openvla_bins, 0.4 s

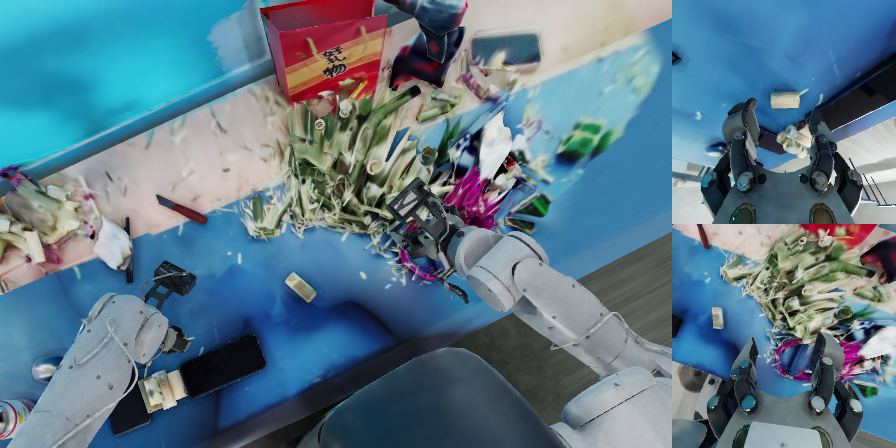R 128 -9 1142, -50 -31 81, 71 -69 17, 78. L -310 208 1219, 0 22 98, 91 41 -9, 66. Camera 1276, 0 -23 -97

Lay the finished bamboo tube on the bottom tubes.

158 112 127 131 128 132 181 128 128 128 128 128 128 141
